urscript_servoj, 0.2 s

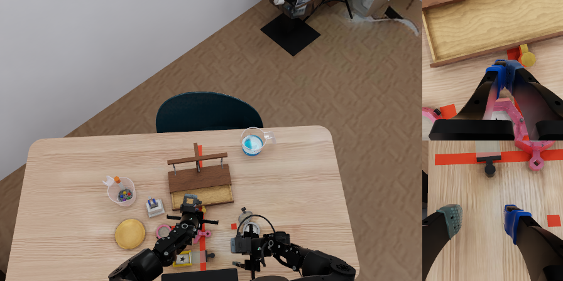R joints 25 59 -72 86 14 32 12, 164 -101 73, 3 65 -76, 100 -7 -2, 45. L joints -27 -13 63 67 -46 35 25, 318 22 42, 57 -11 -81, -18 -98 1, 0. Camera -29 -26 1299, 44 -2 -90, -6 -100 -1
servoj([0.4417, 1.0365, -1.2522, 1.5091, 0.2452, 0.5638, 0.2074]) # right
rq_move(135) # right
servoj([-0.4781, -0.2341, 1.1008, 1.1737, -0.8014, 0.6050, 0.4293]) # left
rq_move(255) # left

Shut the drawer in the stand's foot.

rq_move(137) # right
servoj([-0.4859, -0.2003, 1.0845, 1.0879, -0.8048, 0.5564, 0.3982]) # left
